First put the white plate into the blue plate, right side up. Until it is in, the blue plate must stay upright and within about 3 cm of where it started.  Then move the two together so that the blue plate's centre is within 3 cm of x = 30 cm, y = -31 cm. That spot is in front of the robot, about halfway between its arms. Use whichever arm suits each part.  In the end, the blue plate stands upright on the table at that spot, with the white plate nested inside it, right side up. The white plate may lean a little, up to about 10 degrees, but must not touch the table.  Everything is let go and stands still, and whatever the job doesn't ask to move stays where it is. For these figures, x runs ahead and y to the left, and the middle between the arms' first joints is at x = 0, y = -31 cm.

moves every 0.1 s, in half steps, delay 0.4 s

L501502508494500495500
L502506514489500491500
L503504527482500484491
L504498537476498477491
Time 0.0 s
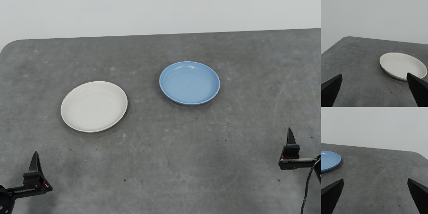C550 R582613332504512599599488497090 L424617315488513598599491513091

L507500543473498473488
L509502543473498473493
L509508543471498473490
L509510543469500472493
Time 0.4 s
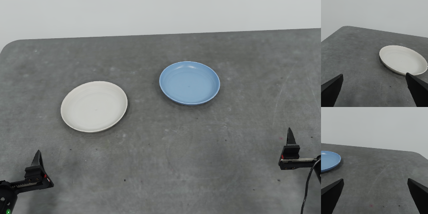C550 R582613332504512599599488497090 L424621318489526596598485515085

L509514543469500470490
L509514541467500470493
L510514539467500470489
L512516540465500470492
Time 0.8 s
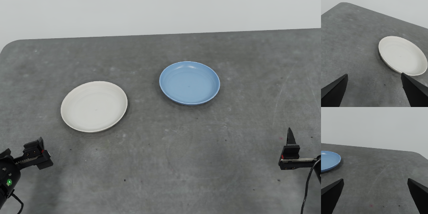C550 R582613332504512599599488497090 L425623327494548587593472523071

L512516540465500470489
L510516539465500472493
L510518537465500472490
L512518538465500472493
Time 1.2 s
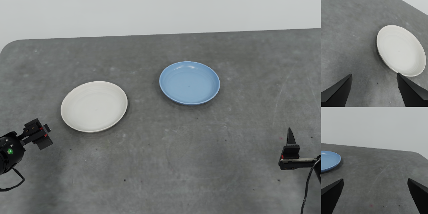C550 R582613332504512599599488497090 L426626335504566575587460531059

L512518536465498470489
L510516531467498472493
L508512519476500481500
L508512515480500484493
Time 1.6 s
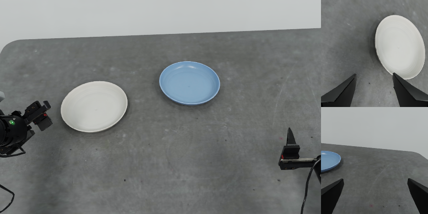C550 R582613332504512599599488497090 L428628343516579559579454540047

L508510517480500486493
L506510517482500486495
L505508511483500488500
L505506507487500490500
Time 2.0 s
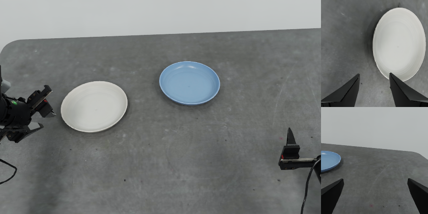C550 R582613332504512599599488497090 L429630348526584548572451548040

L505506509489500491500
L505508511487500488500
L505510513487500488500
L505508507489502493500
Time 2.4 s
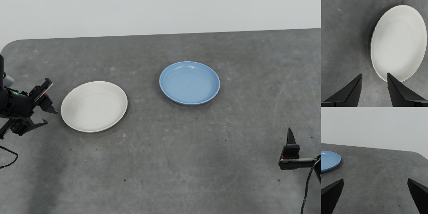C550 R582613332504512599599488497090 L430631351532586539568450554034

L504504500494502495500
L502502498
hold
L502504498
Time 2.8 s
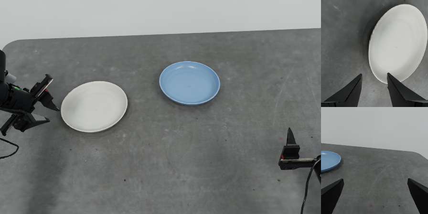C550 R582613332504512599599488497090 L430632353537587534565450557034

L504504498
L502504500
hold
hold
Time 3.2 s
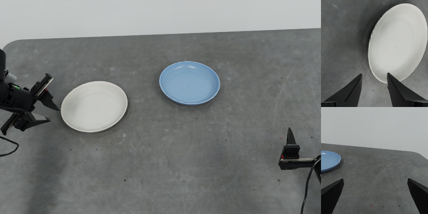C550 R582613332504512599599488497090 L430632353538587533565450557034

hold
hold
L501516506
L501532512
L502548518
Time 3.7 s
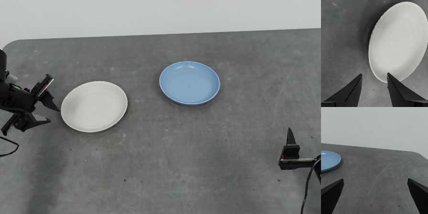C550 R582613332504512599599488497090 L430632353538587533565450557034

L504550517
L506546517
L504536515
L503522508
L503518506
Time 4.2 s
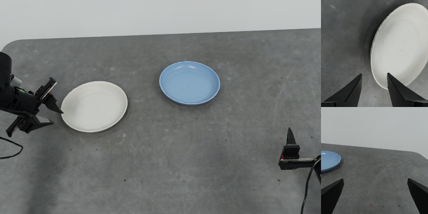C550 R582613332504512599599488497090 L430640356538587532565450557034

L506520505
L508522503
L506520503
L504518504
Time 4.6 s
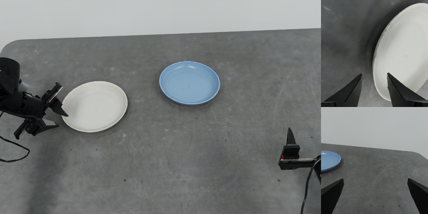C550 R582613332504512599599488497090 L431644358539586533566449556034

L504520504
L502516502
L502512500498498502466
L500508500498498502466
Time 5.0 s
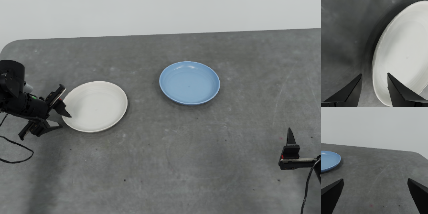C550 R582613332504512599599488497090 L433647359539586533565449556034

L498506500498498502480
L498504500
L498504500
L498504500
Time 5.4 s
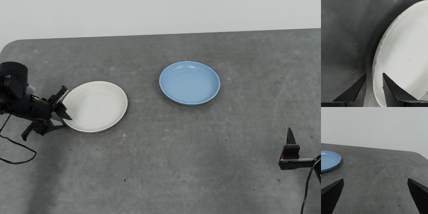C550 R582613332504512599599488497090 L433649359539586532566449556004

hold
L502484500
L506464503
L523432507
L539408515
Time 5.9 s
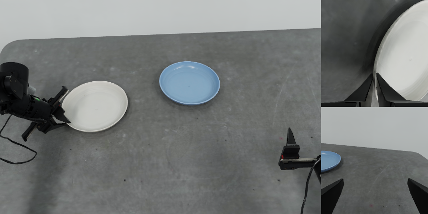C550 R582613332504512599599488497090 L433649359539586532565450557004

L560430521
L570464520
L572486520
L572492524
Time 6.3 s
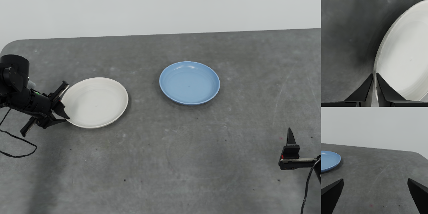C550 R582613332504512599599488497090 L436640361537587532566451557004

L571494528
L571496530
L573496533
L573494533
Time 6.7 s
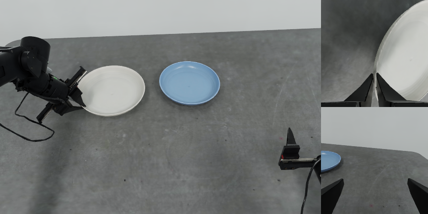C550 R582613332504512599599488497090 L448636364538587531566451557004

L573494531
L571494530
L571496530
L571498530
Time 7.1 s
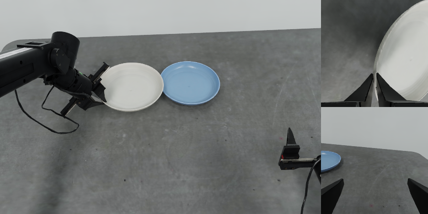C550 R582613332504512599599488497090 L464636369537588531566452557004

L571498528
L571498526
L571498526
L567498526
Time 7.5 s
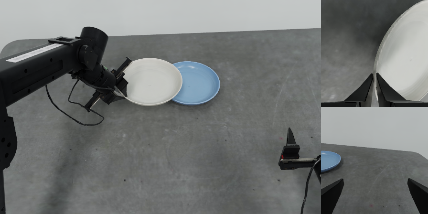C550 R582613332504512599599488497090 L478636375537587532566451557004

L560500523
L548500518
L537500514
L527498511
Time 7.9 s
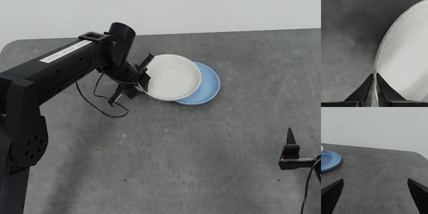C550 R582613332504512599599488497090 L492637380538587532566450556004

L521498510
L519498510
L517498508
L515498506
